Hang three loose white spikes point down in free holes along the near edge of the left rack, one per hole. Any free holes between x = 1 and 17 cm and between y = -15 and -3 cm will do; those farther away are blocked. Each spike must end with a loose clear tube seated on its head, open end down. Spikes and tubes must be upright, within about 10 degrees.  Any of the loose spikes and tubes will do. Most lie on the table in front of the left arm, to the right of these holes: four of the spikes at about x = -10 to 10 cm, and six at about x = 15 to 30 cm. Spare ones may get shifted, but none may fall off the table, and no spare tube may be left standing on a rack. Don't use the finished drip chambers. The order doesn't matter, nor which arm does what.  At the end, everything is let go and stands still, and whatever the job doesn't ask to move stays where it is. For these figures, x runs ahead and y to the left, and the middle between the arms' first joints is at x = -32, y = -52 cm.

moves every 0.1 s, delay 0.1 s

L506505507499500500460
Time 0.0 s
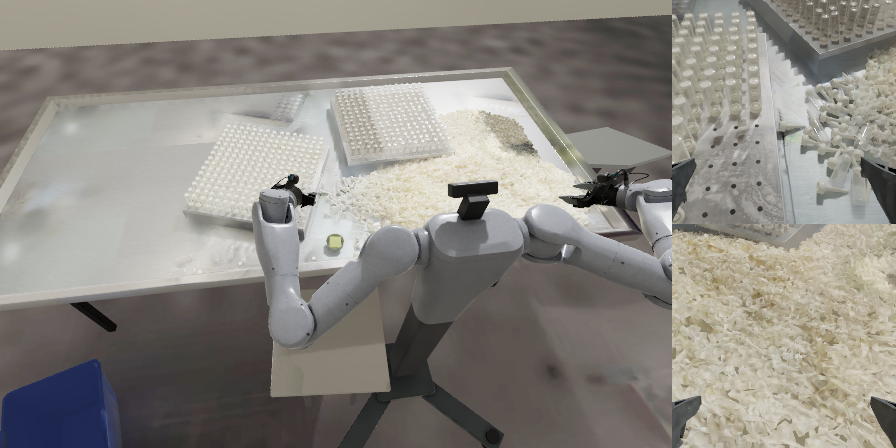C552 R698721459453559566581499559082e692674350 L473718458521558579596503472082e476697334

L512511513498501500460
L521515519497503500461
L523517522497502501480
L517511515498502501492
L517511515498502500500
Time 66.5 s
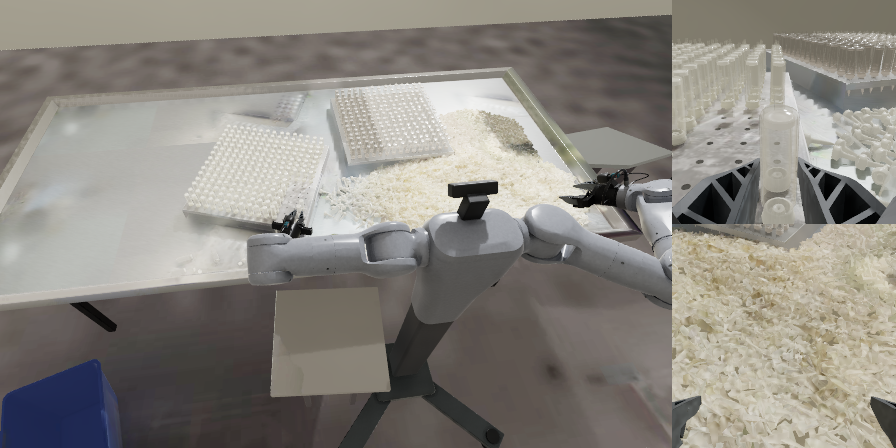C552 R698721459453559566581499559082e692674350 L469749462520515597598500480018e463670362

L500501500
L500502500
L500503500
L500503500
L500503500
L500503500
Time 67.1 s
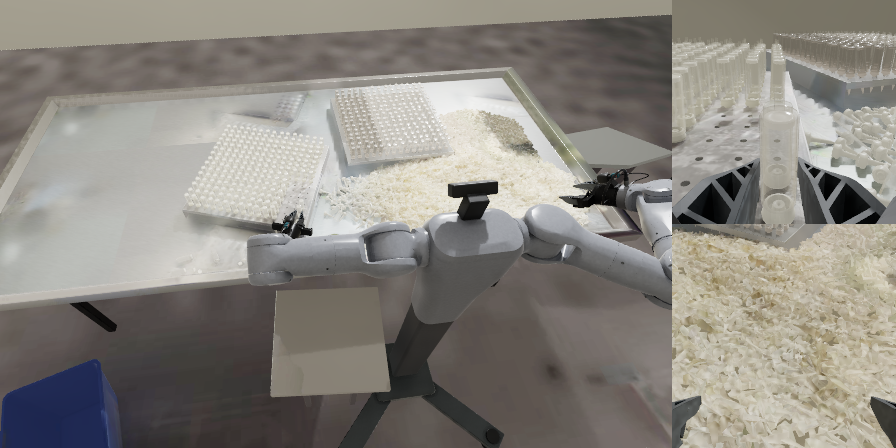C552 R698721459453559566581499559082e692674350 L469750462520515597598499480018e463671362

L500503501
L500504501
L500504501
L500504500
L500502500
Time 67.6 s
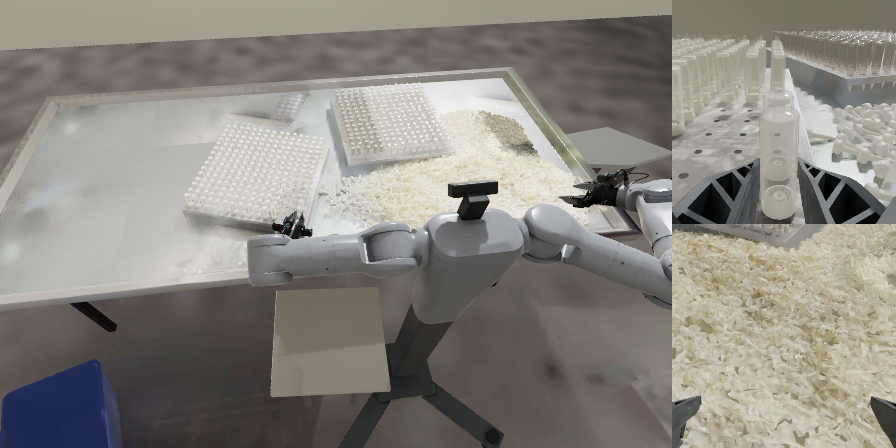C552 R698721459453559566581499559082e692674350 L469751462520515597598499480018e462672363

hold
hold
hold
L500501500500500500514
L500501499500500500513
L500500495500500500509
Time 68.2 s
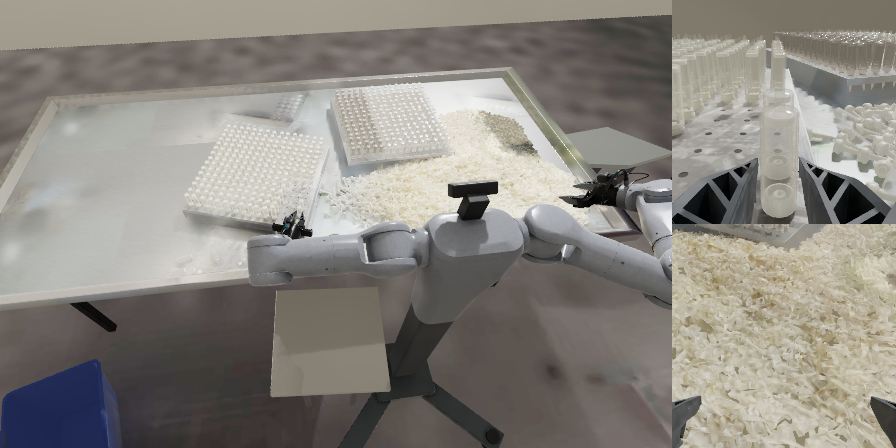C552 R698721459453559566581499559082e692674350 L469752463520515597598500480020e462673363

L499498492
L497495486
L496493483
L499495485495502503500
L503496488491503505500
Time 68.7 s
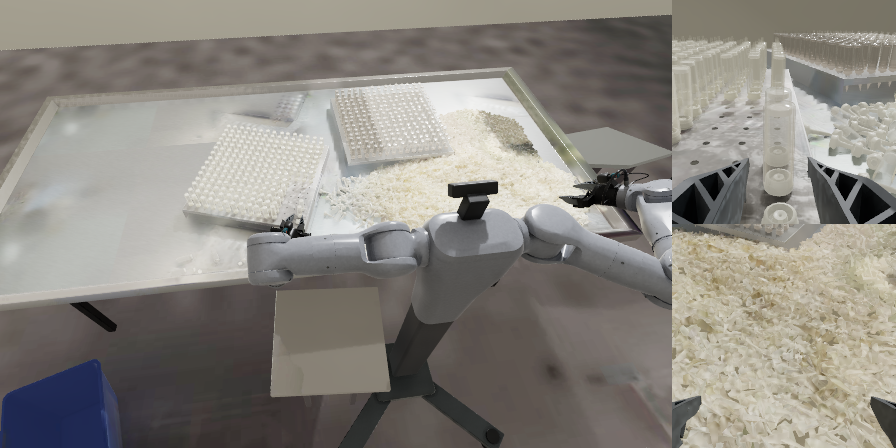C552 R698721459453559566581499559082e692674350 L468751457520516597598500479029e463668362

L506492491488504507500
L509491491486505508500e511468484
L514488496486505509500e513469484
L517487502486505509500
L521488508486506509500
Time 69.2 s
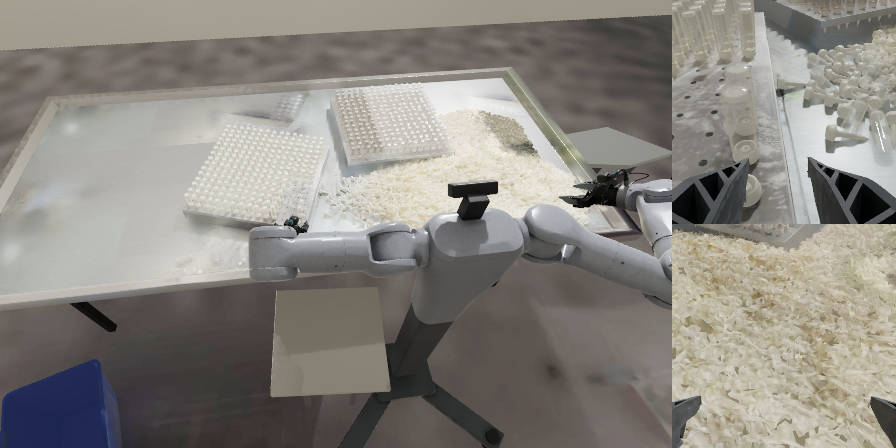C552 R698721459453559566581499559082e692674350 L473750452524544587595506471029e467655357

L520489511486506509500
L520492513486506509500
L519493515486507509500
L519495516486507509500
L520496517486507509500
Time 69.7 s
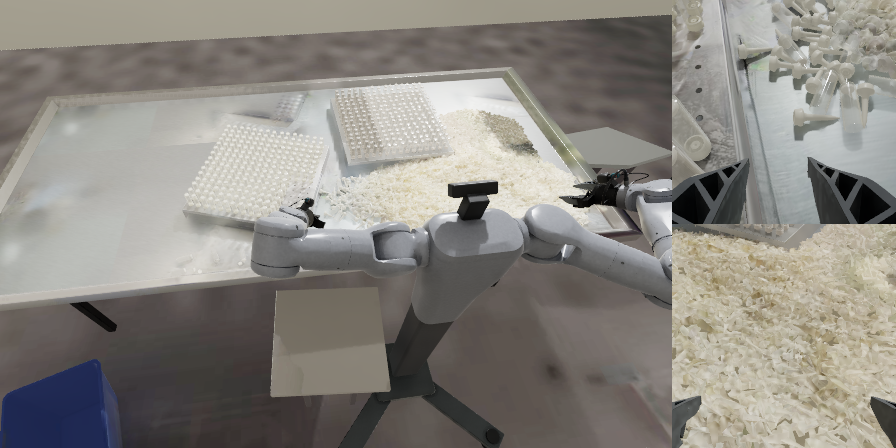C552 R698721459453559566581499559082e692674350 L481748455522568570591512460029e470647356

L521499518486507508500
L520499519486507507500
L518500520486506507500e484539525
L518500521487506508500e482575526
L519503520486506507500
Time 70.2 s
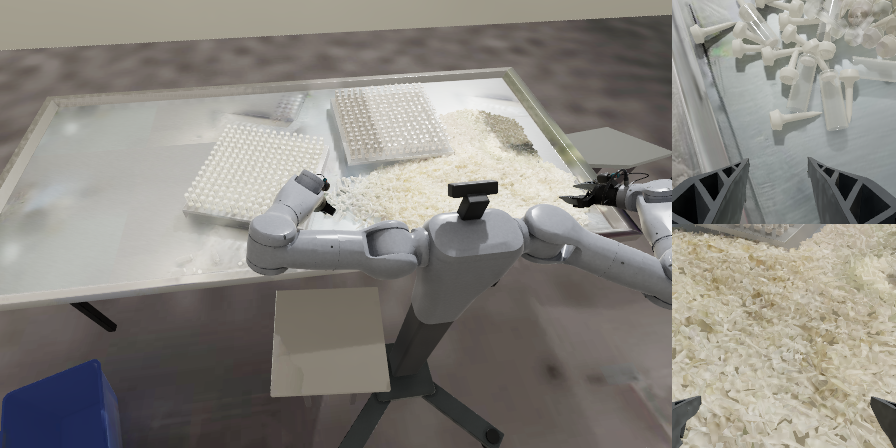C552 R698721459453559566581499559082e692674350 L489749463513590542582514445029e465658368

L518505520485504506500e513460570
L518511519480507511500e528436591
L525515522479510512500e541445600
L522516519482510511500
L512513513485507509500
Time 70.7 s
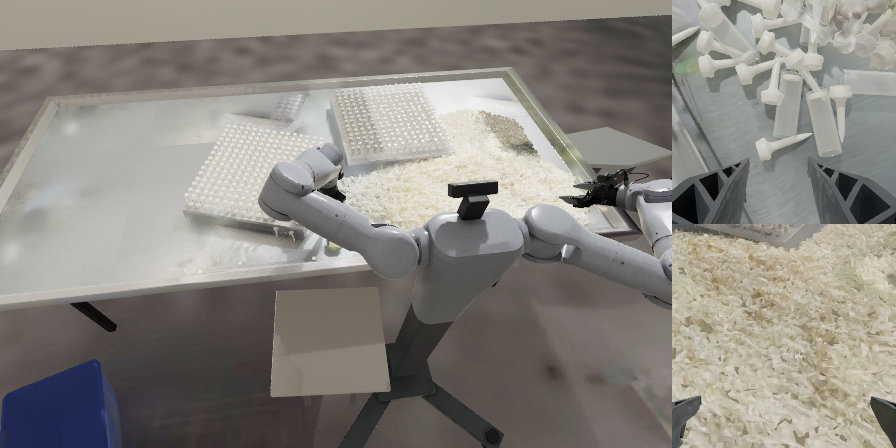C552 R698721459453559566581499559082e692674350 L496752472502599516576509436029e473649397

L508508510490504506500
L506507507491504505500e534490535
L505507505491504505500e536490534
L501507505492504506500
L502506504493502505500
